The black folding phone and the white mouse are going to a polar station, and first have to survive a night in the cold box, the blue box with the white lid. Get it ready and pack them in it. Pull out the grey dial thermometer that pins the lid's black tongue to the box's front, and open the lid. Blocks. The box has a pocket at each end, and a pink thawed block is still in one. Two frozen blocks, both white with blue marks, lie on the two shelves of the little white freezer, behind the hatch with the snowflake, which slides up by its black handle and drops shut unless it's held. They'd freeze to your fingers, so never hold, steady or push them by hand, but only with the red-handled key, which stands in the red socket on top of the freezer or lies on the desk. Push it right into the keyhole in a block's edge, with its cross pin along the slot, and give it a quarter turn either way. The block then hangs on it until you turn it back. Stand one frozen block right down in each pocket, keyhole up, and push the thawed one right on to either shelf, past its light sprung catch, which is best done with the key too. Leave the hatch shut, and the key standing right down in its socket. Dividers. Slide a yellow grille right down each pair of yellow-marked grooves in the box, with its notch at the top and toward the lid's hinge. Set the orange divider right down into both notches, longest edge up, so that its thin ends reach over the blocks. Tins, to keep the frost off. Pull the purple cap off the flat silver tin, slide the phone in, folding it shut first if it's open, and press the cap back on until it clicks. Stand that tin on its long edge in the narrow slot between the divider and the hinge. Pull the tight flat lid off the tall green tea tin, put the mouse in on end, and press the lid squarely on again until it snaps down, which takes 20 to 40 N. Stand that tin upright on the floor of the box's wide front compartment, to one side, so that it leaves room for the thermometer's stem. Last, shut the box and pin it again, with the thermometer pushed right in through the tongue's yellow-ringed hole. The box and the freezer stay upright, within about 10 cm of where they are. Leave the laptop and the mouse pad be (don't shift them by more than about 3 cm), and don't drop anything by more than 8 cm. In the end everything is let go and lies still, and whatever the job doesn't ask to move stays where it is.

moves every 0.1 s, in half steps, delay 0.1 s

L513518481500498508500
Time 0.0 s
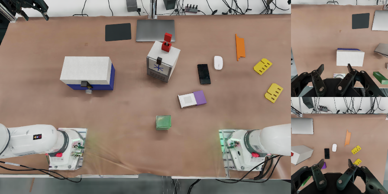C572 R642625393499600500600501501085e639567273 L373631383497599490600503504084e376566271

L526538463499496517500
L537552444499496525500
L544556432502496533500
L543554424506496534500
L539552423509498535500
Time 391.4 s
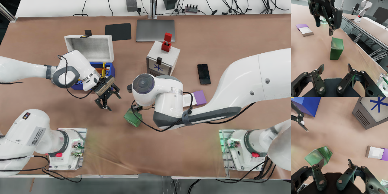C572 R497695295502600502595498532085e603576275 L452702300548571449449475418084e318609295

R563512527501560504500 L500486515535508546500
R562514525501560504500 L520486502542504541500
R562514523501560502500 L533484492548504542500
R556512520501556502500 L546478479549504537500
R551510516501550502500 L552472471547504536500e624394460
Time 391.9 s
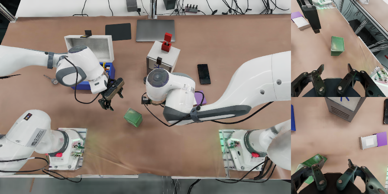C572 R510698301502600500600498495085e608572272 L456696299527589463451480415084e332591294

R540508513501542502500 L549476474541504531500e612412461
R535506510503540501500 L549470476538504528500
R533506511503538501500 L554462479535504525500
R533506511501540502500 L559452480535506525500
R523504507501530502500 L544460493527504521500
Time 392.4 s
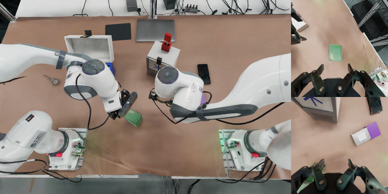C572 R519701303503600499595497469085e612570270 L466690290512598483451492413084e349578289

R528504510501534502500 L547492490527504521500
R535508512501542502500 L547524483525504521500
R528506510501536502500 L538530488520502519500
R535508512503540501500 L532520496517500514500
R541508512503546501500 L524508509511498509500
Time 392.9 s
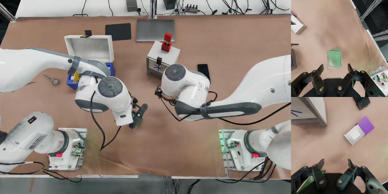C572 R526703306503600498586497449085e614569268 L473691284503600497448499415084e363572285

R551510516503552503500 L517498514504496505500
R558512518503556503500 L514492512
R563514520503556503500 L514490506
R567514519503558503500 L511492507
R567514521503558503500 L506496505
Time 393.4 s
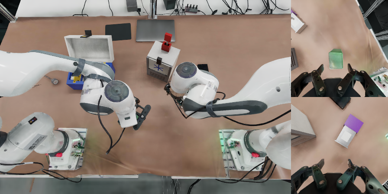C572 R537707309502600498565497424085e617568266 L475691285501600500450500414084e369569281

R569516520504558501500
R572518522504558501500
R569518520503554503500
R549512516503540503500
R530522510503526503500
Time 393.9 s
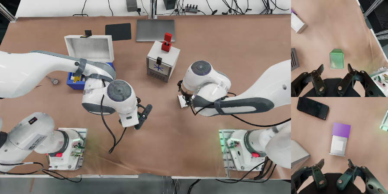C572 R550711314501600498536498407085e621566264 L476691285500600500449500414084e370569280

R512528505503518501500
R503532501503512501500
R497534503503508501500
R494536506502506499500
R492538509
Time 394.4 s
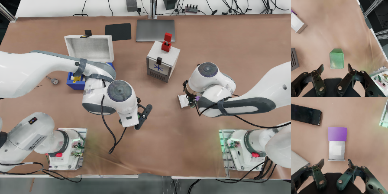C572 R556715314499600499523499403085e622566264 L475691286499600501449500414084e371569280

R490538509499504498500
R490540509
R490538509
R488538510502502499500
R488532508
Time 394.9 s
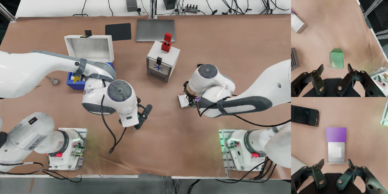C572 R557718314500600499521499402085e621567267 L475691286499600501449500414084e371569280

R486526509
R485520507
R485518507
R485516507
R485516507
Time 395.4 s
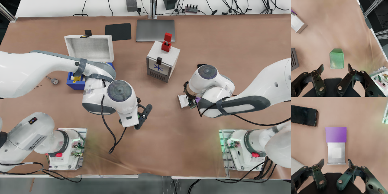C572 R558720315499600499519499402085e620568269 L475691286499600501449500414084e371569280

R485516507
R487512504
R487508504
R490502503
R494498502
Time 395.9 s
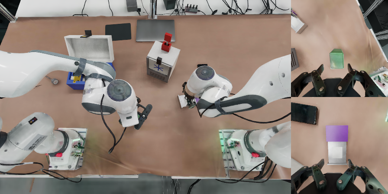C572 R556722315500600500520500402085e618569271 L476691285500600500449500414084e370569280

R499496498
R503496497
R503496497
R506496498
R506496498
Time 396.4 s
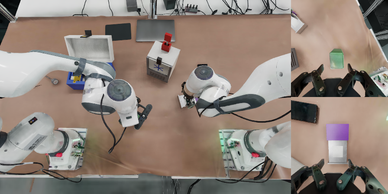C572 R555723316500600499520499402085e618569272 L475691285499600500449500414084e370569280

R506496498
R506496498
R506496498
R506496498
R506496498 L500526500
R506496498 L498548501
R504496499 L502548499
R504494499 L506554500
R504494499 L511552503
R502494499 L514546504506500500500
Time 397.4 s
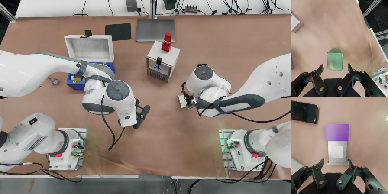C572 R555723316500600499520499402085e618569272 L474696285500600497449497414084e372569281

R502496499 L513542509508500500500
L513538509508500500500
L512534511508500500500
L511528509508500500500
L512526511508500500500
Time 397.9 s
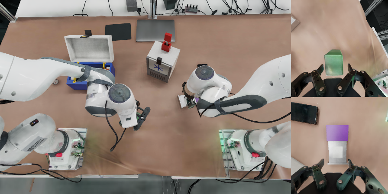C572 R556722316500600500520500402085e618569271 L474702284500600497449497414084e377568279

L511524509508500500500
L511526509508500500500
L509528510508500500500
L510524512508500500500
L510518512509500501500
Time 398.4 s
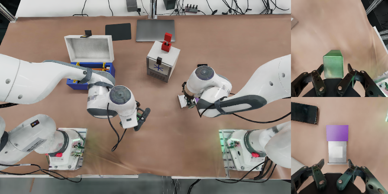C572 R556722315500600500520500402085e618569271 L474706284500600497449497414084e380568277

L510512514509498501500
L512508513508498500500e525496478
L513506515508500500500e523496480
L515504514508500500500
L512502513508500500500
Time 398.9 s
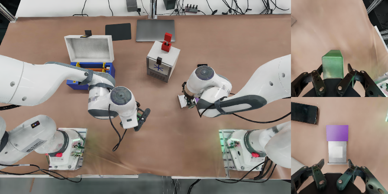C572 R556722315500600500520500402085e618569271 L474707284500600497449497414084e383567275

L510500512508500500500
L507498508
L502498506
hold
hold
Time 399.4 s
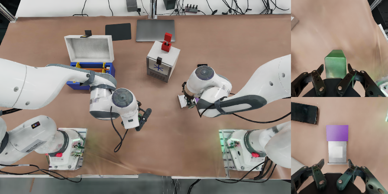C572 R556722315500600500520500402085e618569271 L475708286500600501448501414084e385567273

L498498494
L498498494
L499498496
hold
hold
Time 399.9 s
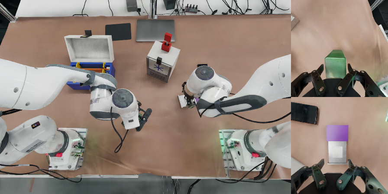C572 R556722315500600500520500402085e618569271 L476707286500600501449501414084e385567272

hold
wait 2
L497500499498500501460
L497500497498500501460
L498500494498500501460
L498500494498500501460
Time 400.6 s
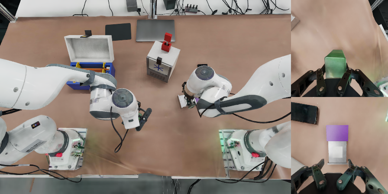C572 R556722315500600500520500402085e618569271 L475707286500600501449501414065e385567272

L498500494498500501460
L498500494498500501460
L499500496
hold
hold
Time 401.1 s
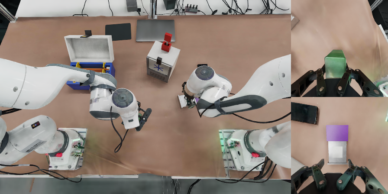C572 R556722315500600500520500402085e618569271 L475707286500600501449501414065e385567273

hold
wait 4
L502468499
L502434499
L509426516496486501490
L521426535494470500490
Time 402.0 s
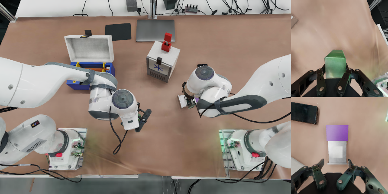C572 R556722315500600500520500402085e618569271 L474704285498600501450500414065e382567275

L525450555492458502490
L523472562494452506490
L521490562495448510490
L520498565500448513490
L520496571507448515490
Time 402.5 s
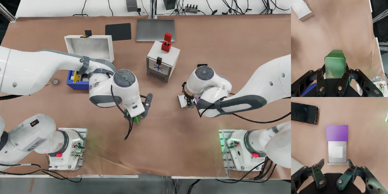C572 R556722315500600500520500402085e618569271 L476697292498600491475491404065e379568278

L517492576512448517490
L513484582515448516490e577490424
L508476586519448515490
L501464585520446511490
L492458582518446509490
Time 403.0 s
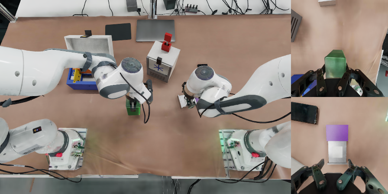C572 R556722315500600500520500402085e618569271 L476699304491599490509491401065e389567272

L480454584517446507490
L471450582519448507490
L461444583523448506490
L449438587527448506490
L439432586530450508490
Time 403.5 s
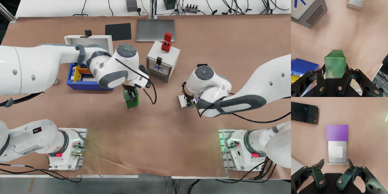C572 R556722315500600500520500402085e618569272 L471695316492599490542494410065e391567267

L432428584531452507490
L450440562527466506490
L449440551526466502490
L445440546523464501490
L451444538520468498490
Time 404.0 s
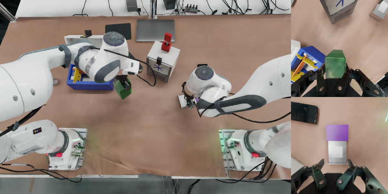C572 R556722315500600500520500402085e618569272 L461688327490599497566504425065e397566249

L443440541520466498490
L439436540520462496490
L446438536518466497490
L440436535519464494490
L436436537519462494490
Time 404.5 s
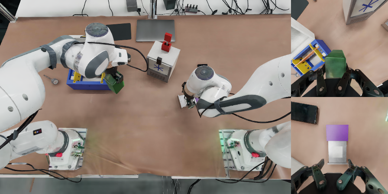C572 R556722315500600500520500402085e618569272 L449682334491600500581507441065e399568240

L442440530519466494490
L437442532519466494490
L433442533519464492490
L439446532519466492490
L433446535519466492490
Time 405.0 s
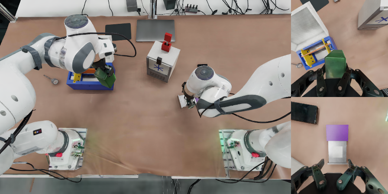C572 R556722315500600500520500402085e618569272 L438677339493600502591507459065e399569234

L428446539518462490490e511520446
L434448537519466492490e512518452
L429450541518464490490
L431452540518466490490
L433454542520466490490
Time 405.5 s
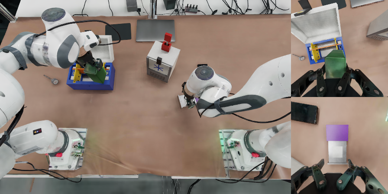C572 R556722315500600500520500402085e618569272 L423674345496600504598504483065e399569231

L454456533519476494490
L473474527520484496490
L486488521518490497490
L491496519518492497490
L491498518516492497490
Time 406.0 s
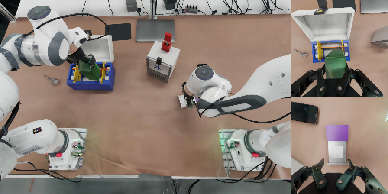C572 R556722315500600500520500402085e618569272 L415674348499600506600502496065e399569232

L496496520516494497490
L498492521514494498490
L499490523514494498490
L499490525514496498490
L502492527513496496490
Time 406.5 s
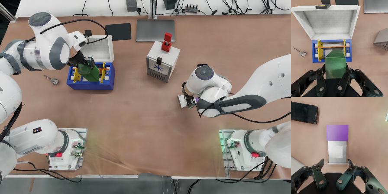C572 R556722315500600500520500402085e618569272 L412678348498600507600502499065e400569232

L504490526513496496490
L506486525513498496490
L508480527513498496490
L508476527511498496490
L508476527511498496490
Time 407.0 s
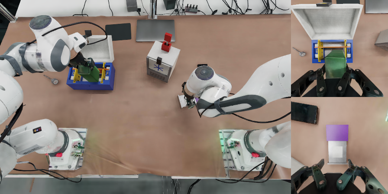C572 R556722315500600500520500402085e618569272 L412680348498600508600502500065e400569232

L508476525511498496490
L507476521510500499490
L505478515508500500490
L502482508
L499486503
